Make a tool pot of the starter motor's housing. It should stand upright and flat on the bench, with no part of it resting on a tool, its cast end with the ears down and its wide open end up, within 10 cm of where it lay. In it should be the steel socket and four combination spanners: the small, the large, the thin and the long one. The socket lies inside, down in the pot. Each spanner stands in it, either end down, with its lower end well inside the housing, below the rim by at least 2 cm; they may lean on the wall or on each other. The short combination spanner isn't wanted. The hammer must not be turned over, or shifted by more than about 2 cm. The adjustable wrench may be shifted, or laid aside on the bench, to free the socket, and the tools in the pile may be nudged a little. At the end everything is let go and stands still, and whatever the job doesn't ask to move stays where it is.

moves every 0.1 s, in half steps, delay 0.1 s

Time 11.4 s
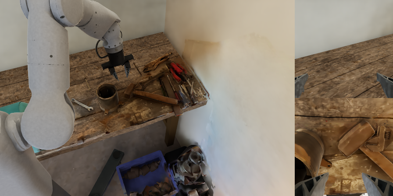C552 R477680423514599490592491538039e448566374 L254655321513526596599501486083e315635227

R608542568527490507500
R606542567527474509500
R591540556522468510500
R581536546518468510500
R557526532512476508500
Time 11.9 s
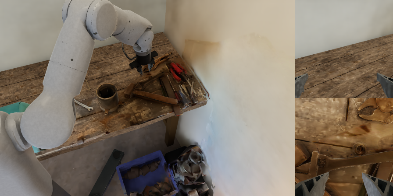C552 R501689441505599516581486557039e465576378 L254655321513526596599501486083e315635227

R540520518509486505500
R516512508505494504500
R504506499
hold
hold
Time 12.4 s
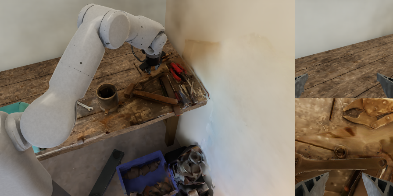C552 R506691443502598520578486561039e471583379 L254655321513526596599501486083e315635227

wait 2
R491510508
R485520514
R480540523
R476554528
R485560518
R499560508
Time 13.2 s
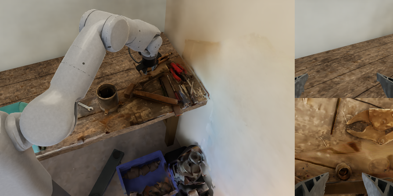C552 R501701449502598520578486561039e470589382 L254655321513526596599501486083e315635227

R510550495
R512538489
R508520488
R505510491
R502504494
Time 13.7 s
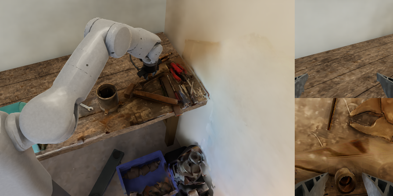C552 R503708448502598520578486561039e471595384 L254655321513526596599501486083e315635227

R503502497
hold
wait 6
R501500498498500499460
R501500498498500499460
R500500500500498500475
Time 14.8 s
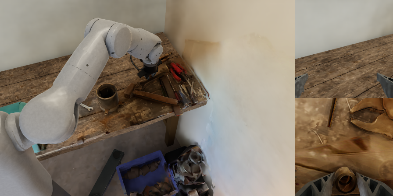C552 R504708447502598520578486561024e471596384 L254655321513526596599501486083e315635227

R500500500500498500476
R500500500500500500476
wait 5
R497496503
R496494505
R487478506500498500490
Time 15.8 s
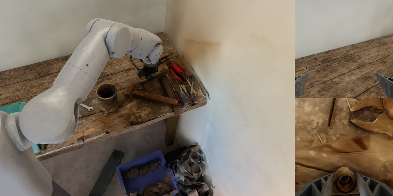C552 R504708447502598519578487561024e471594383 L254655321513526596599501486083e315635227

R482462509500496500490
R465442497501484503490
R453430482499474502490
R436422466499472504490
R423420453498470506490
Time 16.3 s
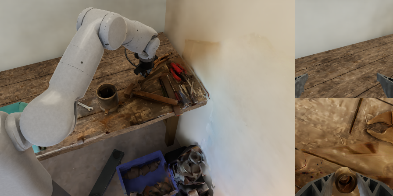C552 R495696442498599517568489573024e467582379 L254655321513526596599501486083e315635227

R415422440498480506490
R412424435496490505490
R411430432496496505490
R412436430496502505490e471424429
R409454427497494503490e477436431
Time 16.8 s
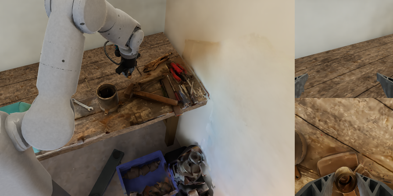C552 R473680423493599511562496578024e458562367 L254655321513526596599501486083e315635227

R403466429498484506490
R415482433499476504490
R429492442499474502490
R448498459497480501490
R468498476499486502490
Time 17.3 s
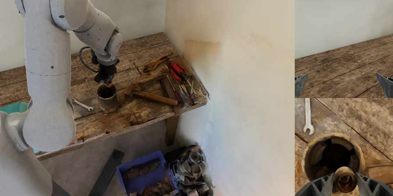C552 R454676407488599506547500588024e453552356 L254655321513526596599501486083e315635227

R484498490502494501490
R494498498
R497498501
R497498501
R497498501
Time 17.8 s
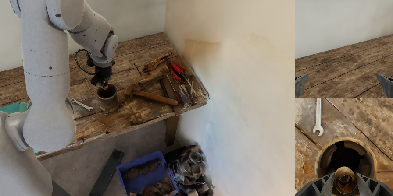C552 R452676406488599506545500589024e452552356 L254655321513526596599501486083e315635227

R499496504
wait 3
R499506502
R499514502
R497532501
R498544499
R499550497
R499552496
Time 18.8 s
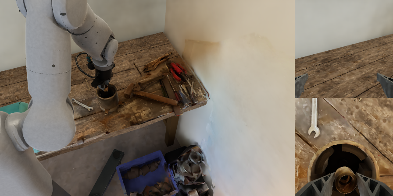C552 R452683407488599507545499589024e453555360 L254655321513526596599501486083e315635227

R499550496
R500548494
R501534496
R501522496
R501512498
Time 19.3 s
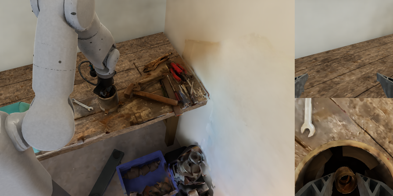C552 R452692407488599507545499589024e454559366 L254655321513526596599501486083e315635227

R501506498
hold
hold
R501502498498500499514
R501502498498500499506
hold
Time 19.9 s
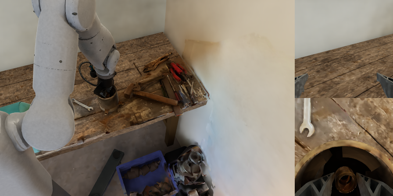C552 R452693407488599506545500589032e454560367 L254655321513526596599501486083e315635227

hold
hold
hold
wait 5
R500490500500500500494
R500480500500500500494
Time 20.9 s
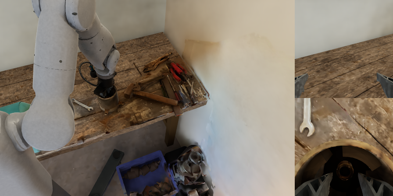C552 R452693406488599506545500589028e453559366 L254655321513526596599501486083e315635227

R496458505
R489442507499498496500
R470436521496498488500
R450434530494498481500
R428462543492506478500
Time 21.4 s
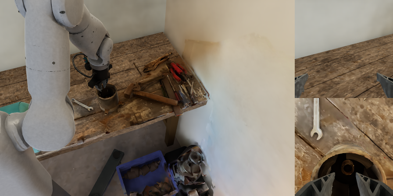C552 R446680409495600500546502589025e445557364 L254655321513526596599501486083e315635227

R415494552491518476500
R410534548489532477500
R409558545487542481500
R416570522485526482500e422578562
R421572503485508482500
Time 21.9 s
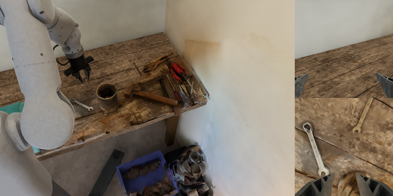C552 R423687420511599489570500572025e425565372 L254655321513526596599501486083e315635227

R431566474487486483500
R441560457487466483500
R458552454490464486500
R469550460492468491500e438534490
R487544475496480494500e456530494
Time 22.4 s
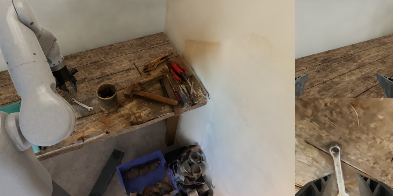C552 R409701411525595483553501585025e410578377 L254655321513526596599501486083e315635227

R500538487499490496500
R505524497
R503516499
R502508501
hold
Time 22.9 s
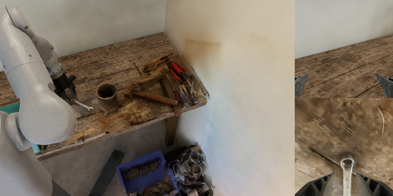C552 R409707409527595484550501587025e406582377 L254655321513526596599501486083e315635227

hold
hold
R506502502
R508504501
R509504497
R509504497499498497500
